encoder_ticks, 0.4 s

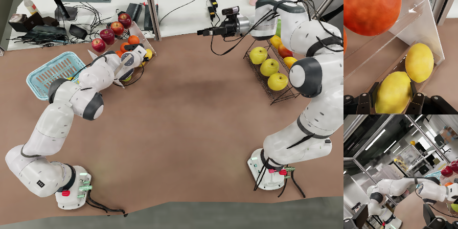R joints -3 15 7 -110 89 87 -84, 557 -207 444, -13 99 3, 74 12 -66, 89. L joints -43 59 18 -81 17 173 -52, 757 137 44, 61 -9 -78, -4 -100 8, 57. Camera -160 -21 1158, 40 -2 -92, -9 -100 -2
2016,2215,2125,796,3065,3036,1096,89,1560,2725,2258,1128,2237,4020,1454,57

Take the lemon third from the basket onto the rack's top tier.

2015,2219,2132,760,3113,3032,1095,89,1539,2659,2262,1082,2241,3995,1456,16
